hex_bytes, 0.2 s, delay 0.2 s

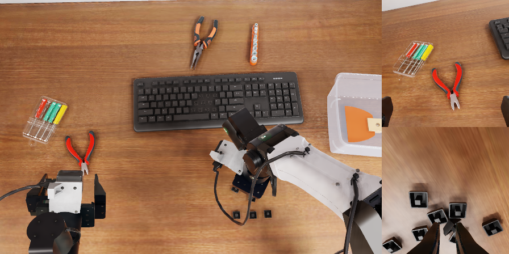R 143 862 205, 0 100 1, 48 -1 88, 15. L -234 763 179, -12 43 90, 98 18 4, 94. Camera 897, 1 93 36, 100 -1 0

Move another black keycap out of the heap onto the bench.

7FF7F9801800800800D65800800800800800800000
